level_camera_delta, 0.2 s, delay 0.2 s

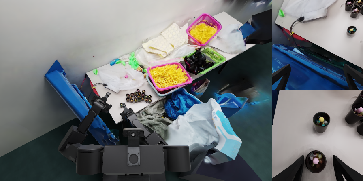R -83 1277 549, -34 76 55, 85 0 52, 53. L -243 1110 561, -2 81 58, 80 36 -48, 99. Camera 1301, 1 86 52, 100 -1 0

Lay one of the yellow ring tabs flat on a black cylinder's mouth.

R500477501500501501503 L501498500
